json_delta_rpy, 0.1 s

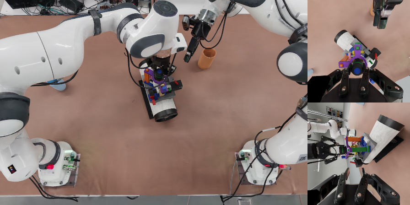R 415 -146 287, -78 43 -46, 40 -23 -89, 44. L 328 -12 309, 0 2 -100, -49 -87 -2, 40. Camera -87 14 1038, 35 0 -94, -1 -100 0

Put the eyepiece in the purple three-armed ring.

{"left": {"position": {"x": -0.5, "y": 0.3, "z": -1.7}, "grip": 0.00}}
